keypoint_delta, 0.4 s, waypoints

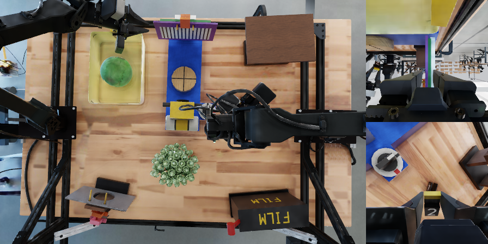R 163 610 67, 8 93 37, 65 -33 69, 24. L -128 610 316, 89 45 -4, 4 0 100, 14. Camera 737, -2 100 3, 100 2 0

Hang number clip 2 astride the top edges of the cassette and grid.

R459474540490457584469474539 L500500500500500505500500496
